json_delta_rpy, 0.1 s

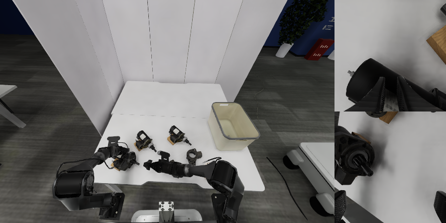R 206 108 91, 29 70 -65, 14 -71 -69, 99. L 295 345 96, 49 7 -87, 13 -99 -1, 13. Camera -99 9 913, 69 3 -72, 5 -100 2

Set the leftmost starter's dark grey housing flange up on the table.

{"right": {"position": {"x": -0.6, "y": 10.2, "z": -1.0}, "rotation": {"roll": 1.2, "pitch": -3.5, "yaw": 4.9}, "grip": 1.00}, "left": {"grip": 0.12}}
